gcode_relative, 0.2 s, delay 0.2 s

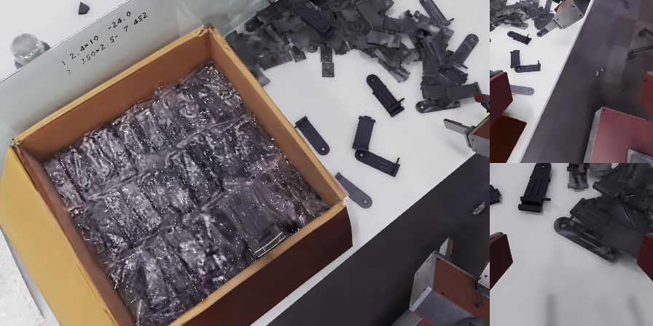R 612 -428 88, 72 0 -69, 0 -100 0, 84. L 434 -106 331, 22 -68 -71, -96 -29 -1, 84. Base. Camera 582 206 1102, 23 -20 -95, -65 -76 0

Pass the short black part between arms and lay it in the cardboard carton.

M100 (base) 10.2 0.6 0.0
